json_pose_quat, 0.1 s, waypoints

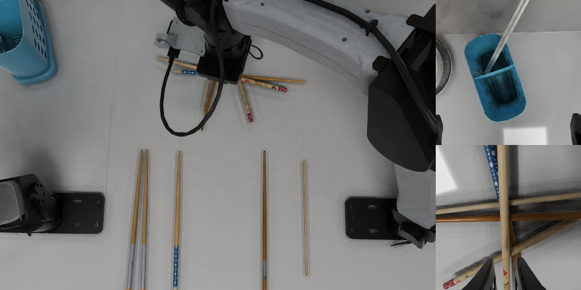R 251 -1 57, 0 -5 -100, 97 -25 1, 18. L 278 352 294, 45 -2 -89, -2 -100 1, 98. Camera -2 6 712, 18 1 -98, 2 -100 -1
{"right": {"position": [0.251, -0.001, 0.057], "rotation": [0.019, 0.792, 0.611, -0.016], "gripper": 0.018}, "left": {"position": [0.278, 0.352, 0.294], "rotation": [0.007, 0.973, -0.009, 0.230], "gripper": 0.098}}

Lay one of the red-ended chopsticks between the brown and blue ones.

{"right": {"position": [0.252, 0.001, 0.037], "rotation": [0.010, 0.790, 0.612, -0.014]}}
